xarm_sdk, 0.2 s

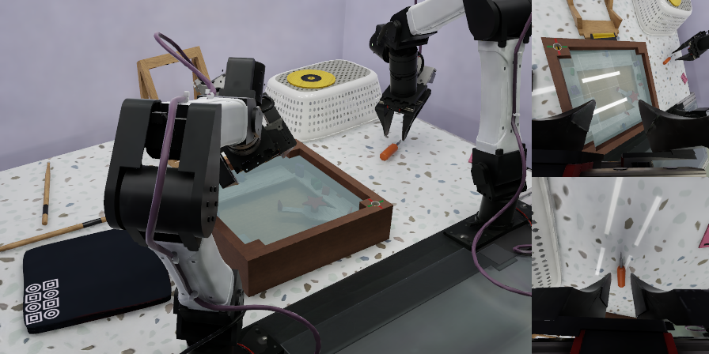R 327 -376 50, 10 -25 -96, -94 -35 0, 40. L 232 73 153, 65 -48 -58, -26 -87 43, 86. Camera -515 570 654, 71 -49 -51, -57 -82 0
right.set_servo_cartesian([327.5, -375.9, 50.0, -179.8, -15.7, -69.8])
right.set_gripper_position(393)
left.set_servo_cartesian([231.9, 72.7, 153.3, 143.9, -43.7, 10.2])
left.set_gripper_position(850)

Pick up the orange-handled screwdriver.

right.set_servo_cartesian([328.6, -374.4, 22.5, -179.1, -15.9, -70.1])
right.set_gripper_position(390)
left.set_servo_cartesian([232.0, 72.7, 153.4, 143.9, -43.7, 10.2])
